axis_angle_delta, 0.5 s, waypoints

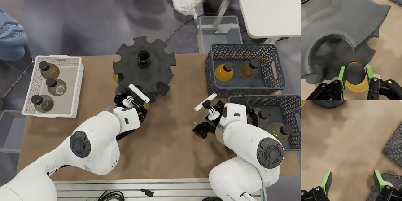R 473 -221 109, 46 18 -87, 60 -78 15, 85. L 540 41 118, 58 -40 -71, -62 -78 -6, 41. Camera 292 -5 862, 32 0 -95, -1 -100 0

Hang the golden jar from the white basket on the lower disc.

right gripper: 8.5
left position: 1.4 0.5 0.1; rotation: 0.11 0.04 0.99 1.4; gripper: 3.2
